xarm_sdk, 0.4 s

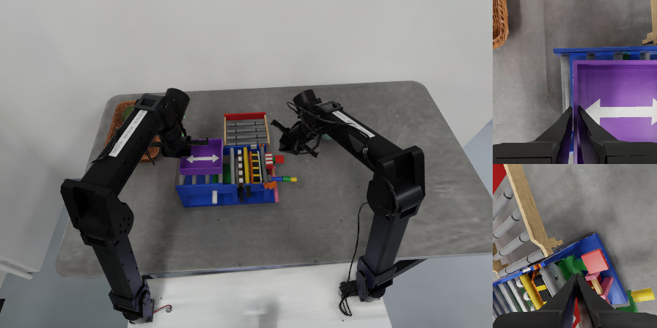R 412 -123 140, 27 41 -87, -45 -75 -49, 0. L 380 181 186, 22 -2 -98, -6 -100 0, 3. Camera -134 23 865, 57 -4 -82, -8 -100 -1
right.set_servo_cartesian([411.7, -122.9, 140.2, -150.8, -0.8, -31.7])
right.set_gripper_position(0)
left.set_servo_cartesian([380.1, 180.7, 185.6, 179.7, -12.5, -3.1])
left.set_gripper_position(34)

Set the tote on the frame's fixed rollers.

right.set_servo_cartesian([411.5, -122.6, 140.2, -150.8, -0.8, -31.7])
left.set_servo_cartesian([379.1, 171.2, 174.5, 179.8, -13.1, -2.1])
left.set_gripper_position(0)
